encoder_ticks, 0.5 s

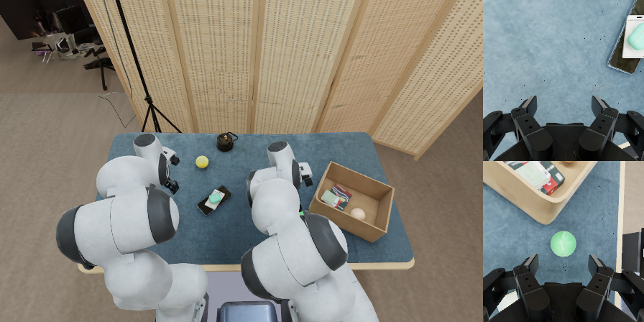R joints -67 -32 86 -148 18 126 37, 365 -203 142, -20 -35 -91, -96 -10 25, 71. L joints 6 -4 8 -150 1 145 -5, 419 352 145, -1 0 -100, -46 -89 0, 78. Camera -136 39 1189, 56 -1 -83, 1 -100 2
1286,1687,3029,369,2250,3482,2473,71,2121,2000,2134,345,2060,3700,1995,78

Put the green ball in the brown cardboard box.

1203,1712,3121,343,2234,3551,2408,71,2121,2000,2134,345,2060,3700,1995,78
